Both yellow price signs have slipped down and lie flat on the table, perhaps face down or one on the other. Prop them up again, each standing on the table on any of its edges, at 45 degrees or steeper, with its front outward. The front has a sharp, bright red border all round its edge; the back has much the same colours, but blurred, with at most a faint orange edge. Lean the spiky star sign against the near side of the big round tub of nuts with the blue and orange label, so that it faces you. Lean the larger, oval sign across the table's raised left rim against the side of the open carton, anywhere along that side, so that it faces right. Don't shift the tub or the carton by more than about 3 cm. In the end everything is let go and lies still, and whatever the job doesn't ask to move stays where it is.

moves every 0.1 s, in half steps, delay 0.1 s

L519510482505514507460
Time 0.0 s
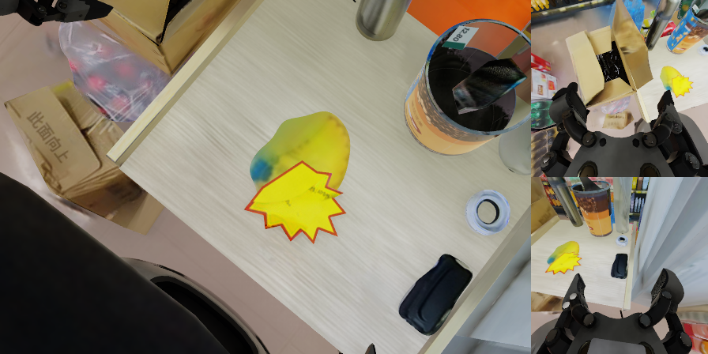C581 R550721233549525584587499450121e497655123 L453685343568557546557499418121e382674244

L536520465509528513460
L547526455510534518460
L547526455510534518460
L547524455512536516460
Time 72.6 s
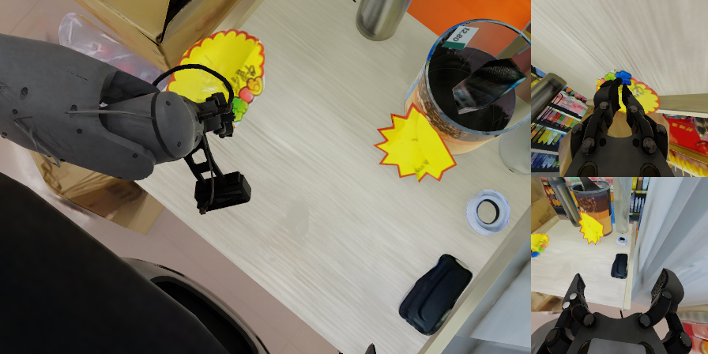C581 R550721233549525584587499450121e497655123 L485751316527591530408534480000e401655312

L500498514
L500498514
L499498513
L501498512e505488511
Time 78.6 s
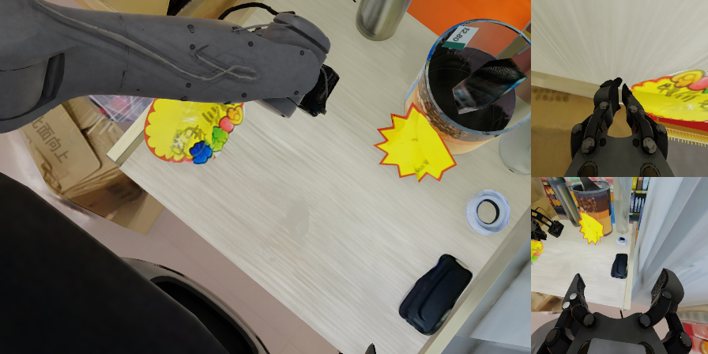C581 R550721233549525584587499450121e497655123 L490755337475591533451517415000e439657305

L493498493
L494498495
L493498493
L490498490
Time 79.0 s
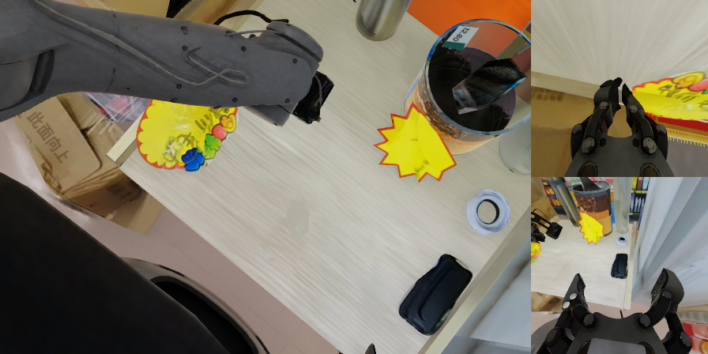C581 R550721233549525584587499450121e497655123 L488755335475591533450517415000e437656307

L492500489
L493500490
L493500490e498488511
L494500492e501486512
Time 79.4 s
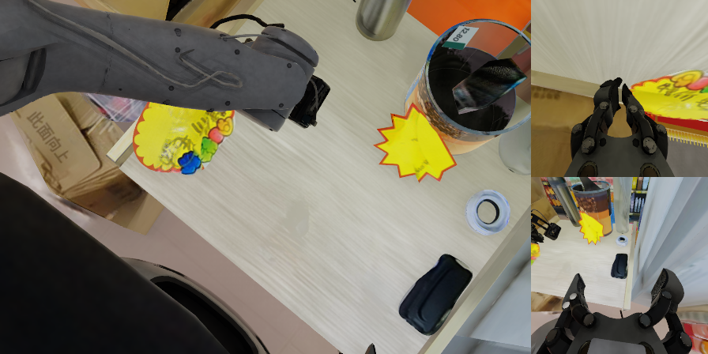C581 R550721233549525584587499450121e497655123 L487755333475591532451517415000e435656307

hold
hold
hold
hold
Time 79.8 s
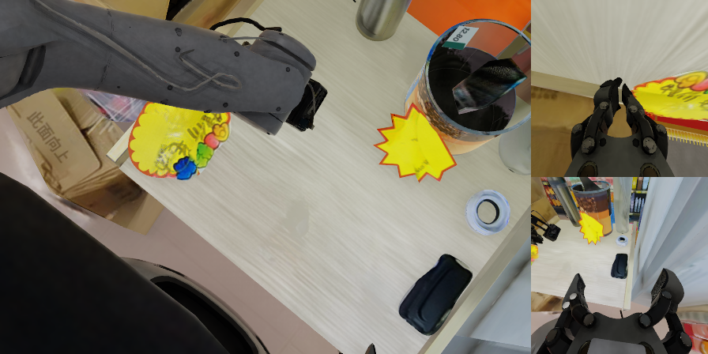C581 R550721233549525584587499450121e497655123 L486755332475591533450517415000e435655309

L497500495
L491502491
L487502485
L481502479
L481502477
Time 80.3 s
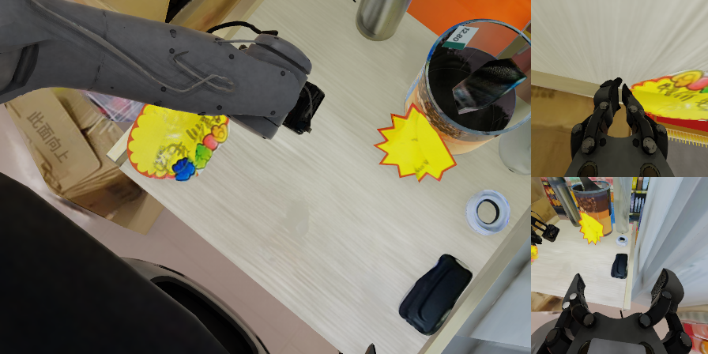C581 R550721233549525584587499450121e497655123 L485754330475591533451517415000e434655309

L481502477e489490512
L481502477e492486513
L482498481
L482498481
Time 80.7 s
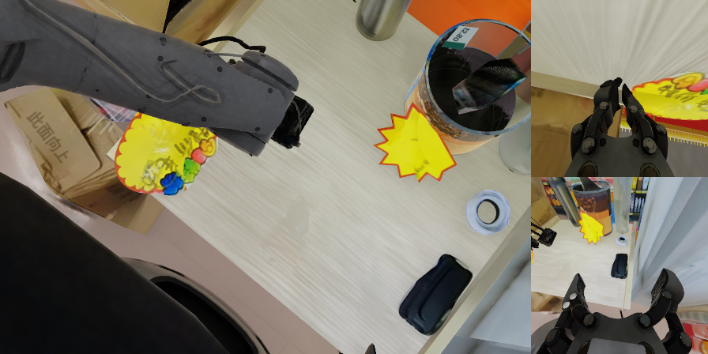C581 R550721233549525584587499450121e497655123 L481755326475591533451517415000e431654311

L482500478
L481502477
L481502477e497488510
L486500483e502484513
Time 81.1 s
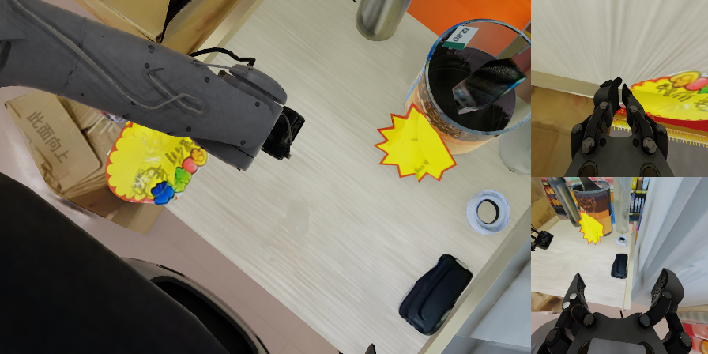C581 R550721233549525584587499450121e497655123 L478755321475591532451517414000e429654312

L490496492
L496490498
L500486500
L504466502501508492500e488466525
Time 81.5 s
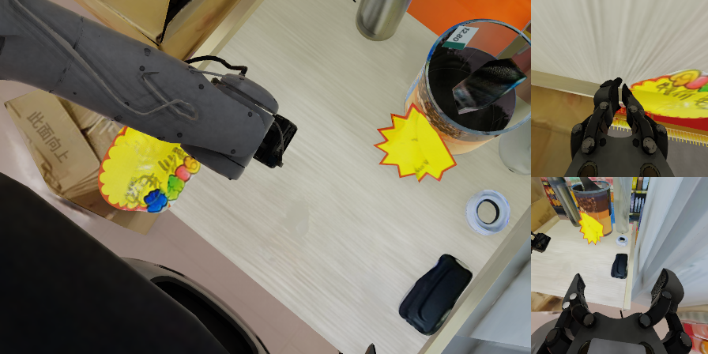C581 R550721233549525584587499450121e497655123 L476754319475591533450517415000e428651314

L504452499502518486500e472450537
L495454493503524483500
L491462487502526482500
L480476475502528482500
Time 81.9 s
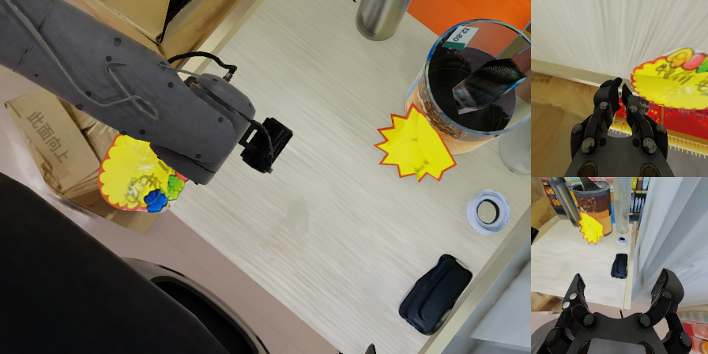C581 R550721233549525584587499450121e497655123 L477745318489593536442524422000e422644319

L475486468503528480500
L468494461502528482500
L468496461501530480500
L465498461501530480500
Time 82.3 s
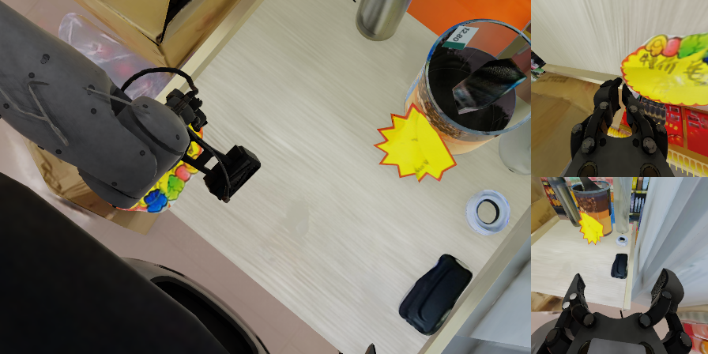C581 R550721233549525584587499450121e497655123 L473742313511592538432535436000e410640322

L462498460500528483500
L464498459500528483500
L467496460501528480500
L462498460501528480500
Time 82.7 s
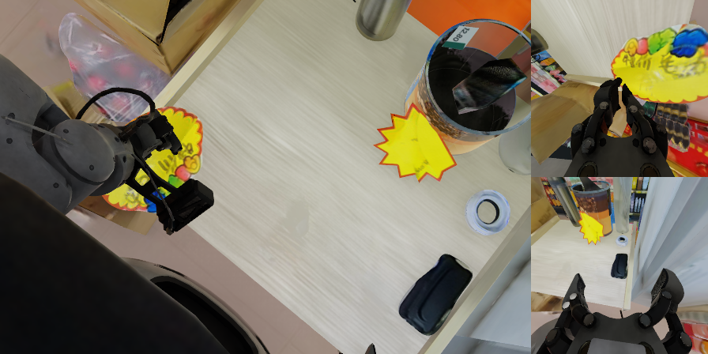C581 R550721233549525584587499450121e497655123 L468741305534588535426547452000e398636321

L461500462502528482500
L459502466502528482500
L459502466502528482500
L456504472502528482500
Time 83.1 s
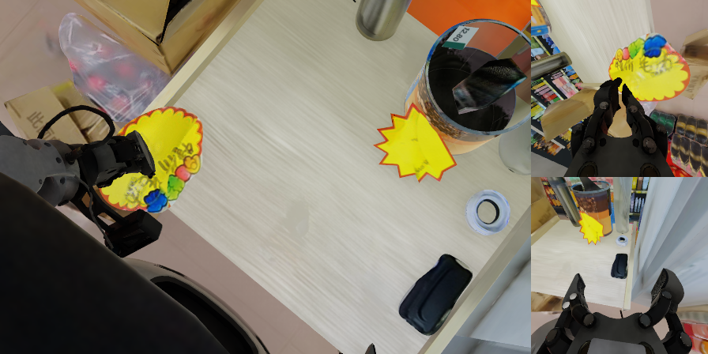C581 R550721233549525584587499450121e497655123 L462740297554580526426560469000e387633319

L454508476502528482500
L452510480503528483500
L451512479503528483500
L468510489501516492500
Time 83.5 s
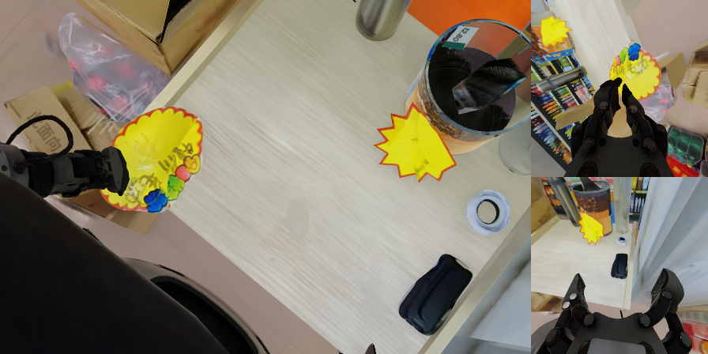C581 R550721233549525584587499450121e497655123 L455740292570570514432572485000e380630317

L470510489503514493500e482500488
L477502485502518486500e482502488
L469508487502516489500
L482506495502510496500
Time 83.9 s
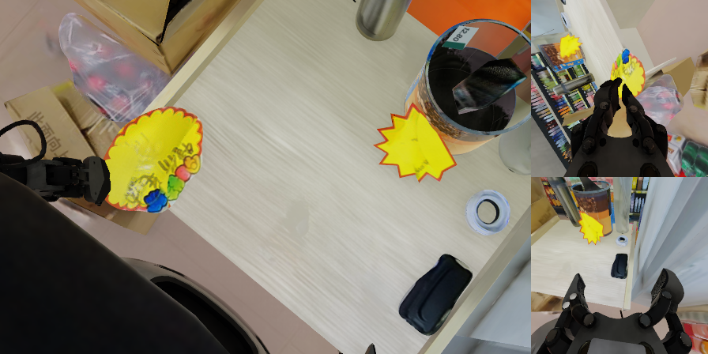C581 R550721233549525584587499450121e497655123 L449740289577563506437578494000e377630315

L484506494500508497500
L487502492501510494500
L484504492502510496500
L487504492501508494500
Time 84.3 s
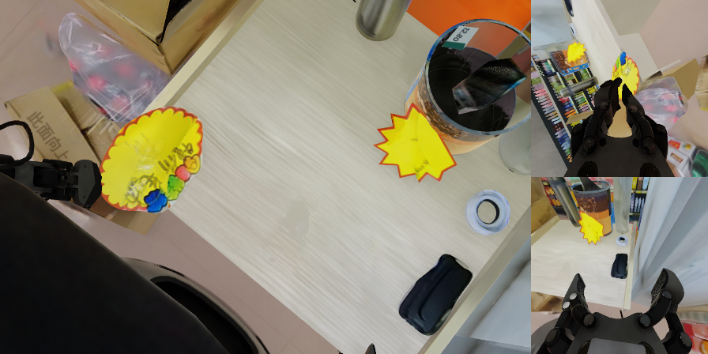C581 R550721233549525584587499450121e497655123 L447741287580560501440580498000e376631314

L488504494501508494500
L487506492500508497500
L487504492499508496500
L491502494500506497500
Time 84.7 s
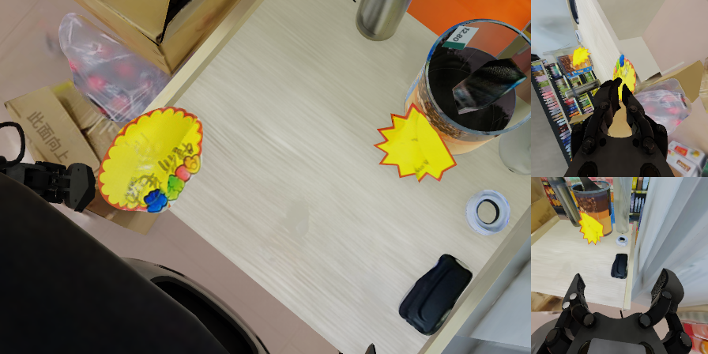C581 R550721233549525584587499450121e497655123 L445741286582556497444583502000e376631314

L496504498
hold
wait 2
L494516502500498500540
L488530504500496500540
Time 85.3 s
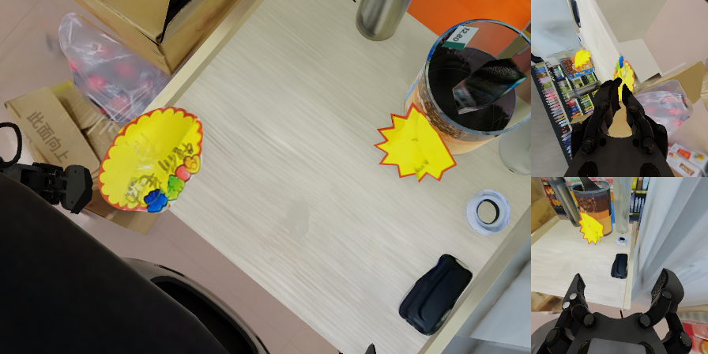C581 R550721233549525584587499450121e497655123 L444742286583556496444583503004e377632314

L490538502500498500535
L496538501500500500515
L513524501501500502505
L526512499e502512496
